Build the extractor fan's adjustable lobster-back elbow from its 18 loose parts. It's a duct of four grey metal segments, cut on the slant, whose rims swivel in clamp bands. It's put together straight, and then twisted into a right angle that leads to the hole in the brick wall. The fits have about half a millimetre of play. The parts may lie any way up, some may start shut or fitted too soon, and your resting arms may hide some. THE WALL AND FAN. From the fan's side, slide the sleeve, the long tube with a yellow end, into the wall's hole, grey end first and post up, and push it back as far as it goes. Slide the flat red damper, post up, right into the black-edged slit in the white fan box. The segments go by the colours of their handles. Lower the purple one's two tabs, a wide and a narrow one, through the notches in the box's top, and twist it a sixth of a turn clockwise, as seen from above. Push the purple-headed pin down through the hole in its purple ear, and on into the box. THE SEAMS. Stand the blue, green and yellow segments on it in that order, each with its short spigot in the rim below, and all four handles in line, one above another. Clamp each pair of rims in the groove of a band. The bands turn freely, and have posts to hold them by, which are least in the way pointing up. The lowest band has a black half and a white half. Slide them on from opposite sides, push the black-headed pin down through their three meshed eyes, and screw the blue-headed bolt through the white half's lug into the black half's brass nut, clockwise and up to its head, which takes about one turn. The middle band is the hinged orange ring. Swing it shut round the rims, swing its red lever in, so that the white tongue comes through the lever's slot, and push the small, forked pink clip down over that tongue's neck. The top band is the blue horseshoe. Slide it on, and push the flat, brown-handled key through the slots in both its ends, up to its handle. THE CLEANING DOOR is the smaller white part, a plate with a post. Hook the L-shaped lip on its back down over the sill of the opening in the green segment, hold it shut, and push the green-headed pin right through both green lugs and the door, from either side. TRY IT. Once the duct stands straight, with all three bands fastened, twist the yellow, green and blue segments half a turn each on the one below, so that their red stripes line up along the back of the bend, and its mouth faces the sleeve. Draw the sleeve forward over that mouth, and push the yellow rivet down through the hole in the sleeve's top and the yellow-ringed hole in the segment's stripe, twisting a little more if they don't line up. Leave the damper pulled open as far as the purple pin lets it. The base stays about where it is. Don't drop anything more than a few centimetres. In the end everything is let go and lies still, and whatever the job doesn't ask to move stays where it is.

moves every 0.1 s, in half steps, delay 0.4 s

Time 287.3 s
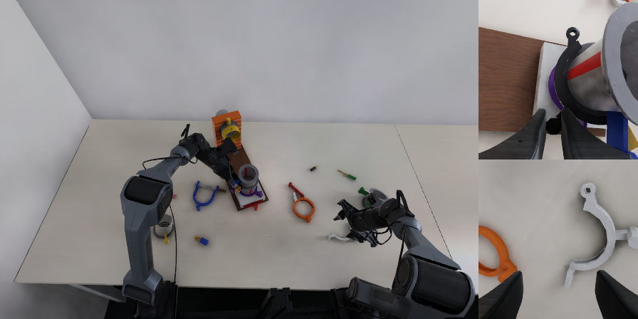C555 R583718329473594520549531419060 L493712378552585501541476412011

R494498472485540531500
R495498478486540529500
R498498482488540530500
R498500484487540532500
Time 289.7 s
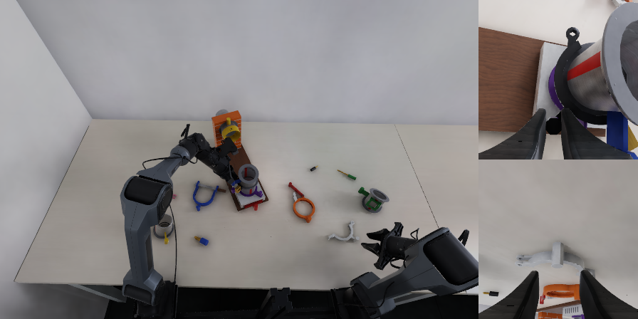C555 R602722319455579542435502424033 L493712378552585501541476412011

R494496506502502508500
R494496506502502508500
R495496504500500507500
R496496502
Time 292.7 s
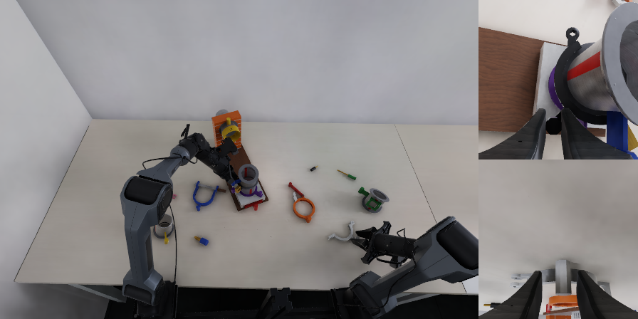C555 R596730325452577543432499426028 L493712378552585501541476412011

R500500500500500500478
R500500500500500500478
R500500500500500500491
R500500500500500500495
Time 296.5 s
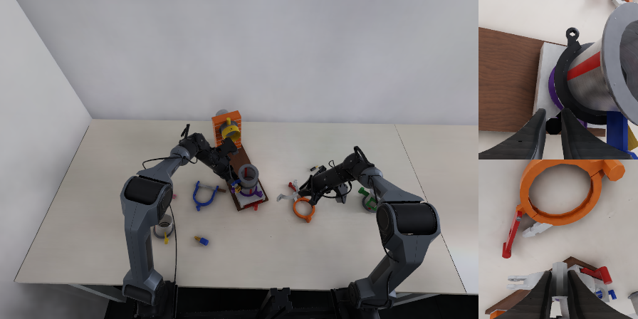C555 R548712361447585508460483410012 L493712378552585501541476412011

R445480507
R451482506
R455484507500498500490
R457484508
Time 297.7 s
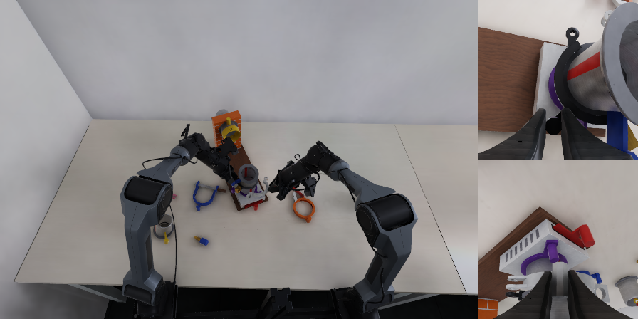C555 R524708362447585502464480409012 L493712378552585501541476412011

R489492514
R494492513
R498492511
R499490509
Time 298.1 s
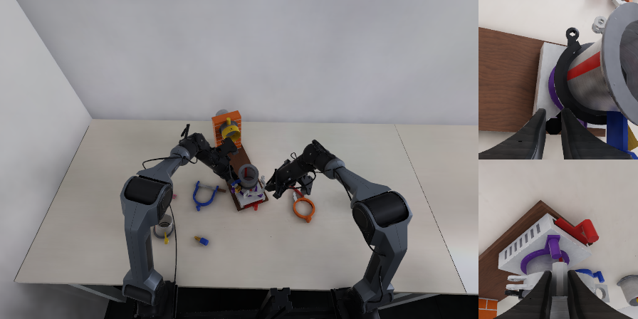C555 R522709364447585502464480409012 L493712378552585501541476412011

R499490509
R501490510
R500492507
R501494503
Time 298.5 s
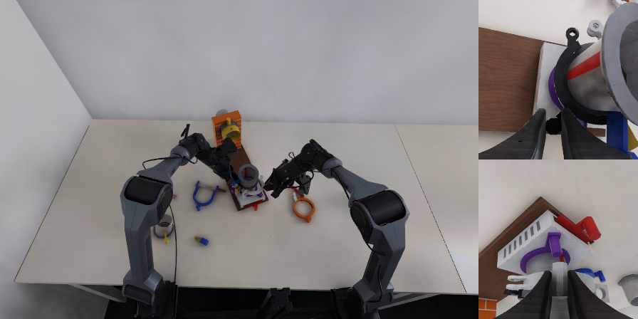C555 R521709364447585502464479409012 L493712378552585501541476412011

hold
hold
hold
R497498501500498500490
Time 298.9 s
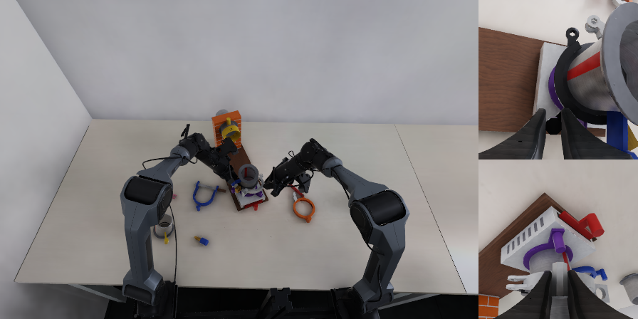C555 R521708365447585503464481409012 L493712378552585501541476412011

R496500502
R493500503499496502490
R493504503
R493504503
R492504505
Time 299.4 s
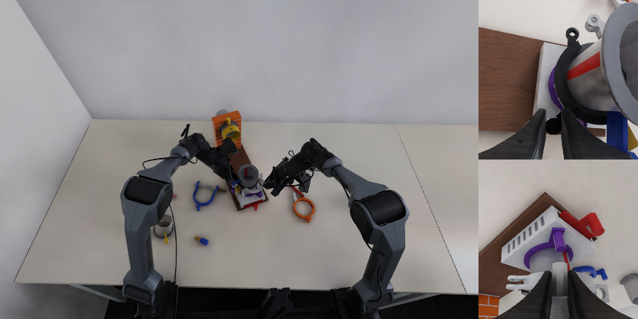C555 R521707366447585503465481408012 L493712378552585501541476412011

R492504505
R492502505
R488504507
R486504510
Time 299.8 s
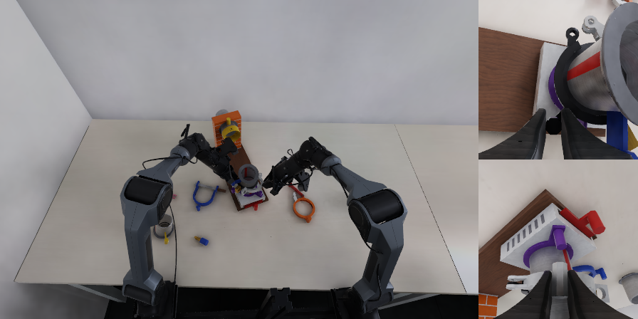C555 R520708366447585502466480408012 L493712378552585501541476412011

R487502508
R486502510
R485502512
R486502510
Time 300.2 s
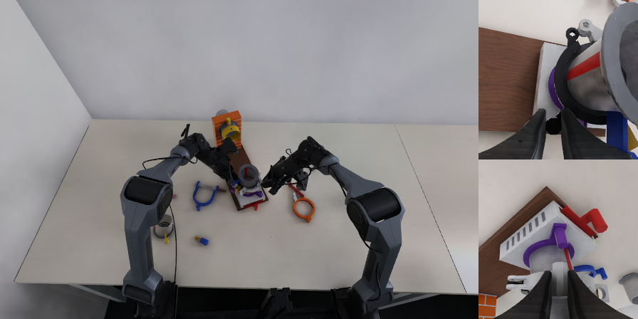C555 R519709367447585501466480408012 L493712378552585501541476412011

R491500506
R495500504
R495500504
R495500504
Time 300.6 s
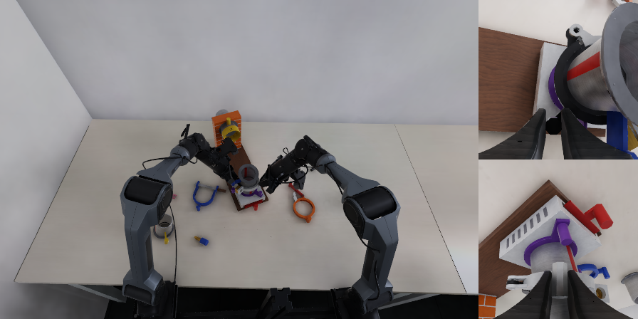C555 R517709368447585501466480408012 L493712378552585501541476412011

R495500504
R496500502
R496500502
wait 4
R500500500
R504500500
R503500499500500500514
R503500499500500500510
R503500499500500500507
R506500502
R508500503
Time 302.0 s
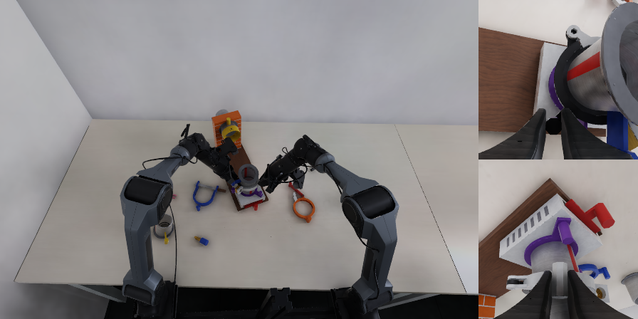C555 R517709368447585501467480408014 L493712378552585501541476412011

R507502500
R506502499
R506502502
R504502500
R504502500
R504502500
R504502500
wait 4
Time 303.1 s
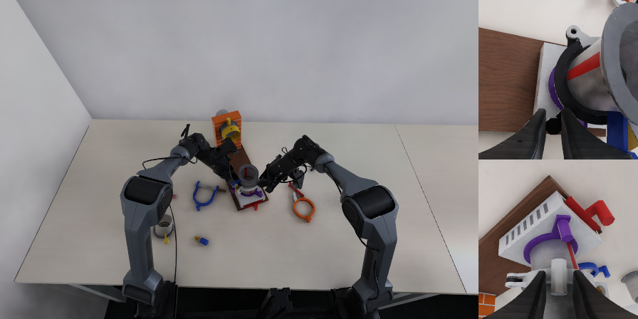C555 R516709369447585501466480408021 L493712378552585501541476412011

R518478502505496496500
R533454505512492493500
R536448514523486486500
R532446521532480480500
R526454526537476479500
R523458527539474477500
R519456529540474476500
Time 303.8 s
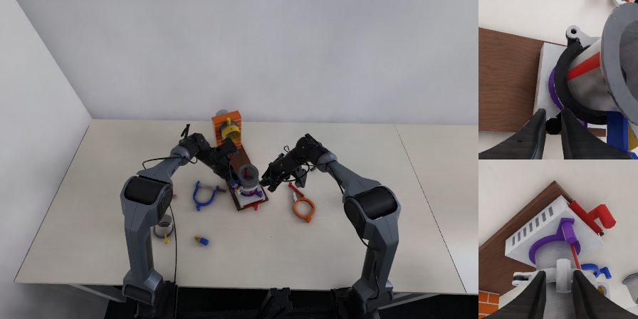C555 R520706370450586503468485406021 L493712378552585501541476412011

R517450533541476477500
R518446535543474478500
R518444535541474477500
R516444534542472475500
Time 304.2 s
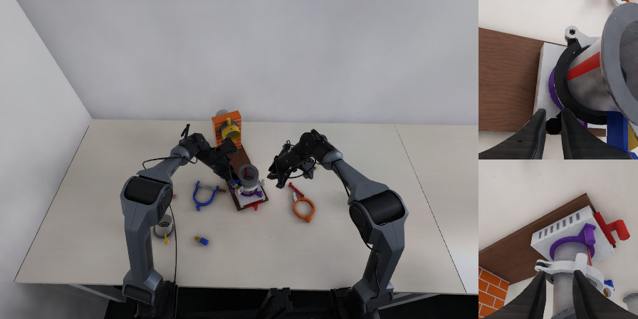C555 R526700374461591515481508402021 L493712378552585501541476412011

R514446533540470476500
R513450532538468475500
R514452530535466475500
R513456528532464473500
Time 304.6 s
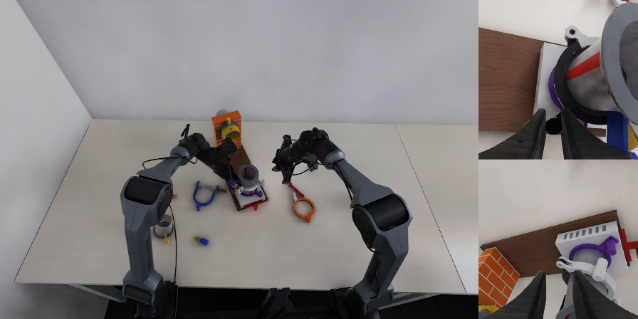C555 R529695379469591526495526404021 L493712378552585501541476412011

R511460526530462472500
R513466525527462472500
R514474523523460472500
R513480520520460473500
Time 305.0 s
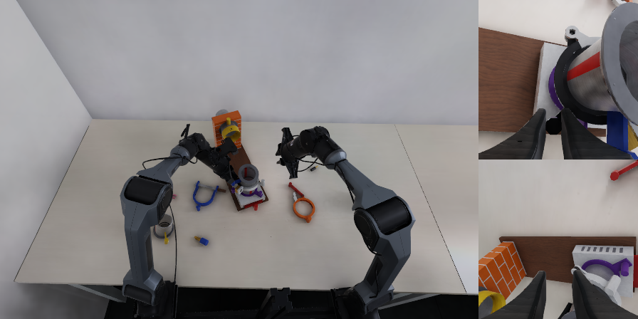C555 R533690383476590537519541411021 L493712378552585501541476412011

R511486519516458472500
R512496518513458473500
R515504517510456470500
R517510514507456471500
